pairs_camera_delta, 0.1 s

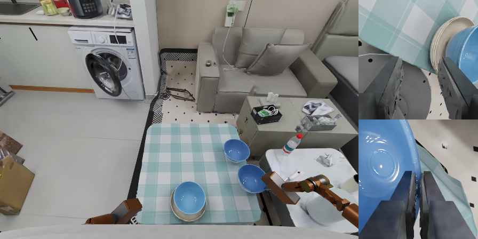R 482 380 939, -10 40 91, 64 73 -25, 2. L -189 413 763, 38 29 88, 72 -69 -8, 22. Base. Camera 1056, 1 -67 -74

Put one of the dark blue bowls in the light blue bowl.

R: position x=+0 y=-14 z=-15 rotation rx=+0.2 ry=-0.1 rz=+0.1 grip=-2 | L: position x=+0 y=+0 z=+0 grip=-1 | base forward=+0 left=+0 turn_left=+0.0
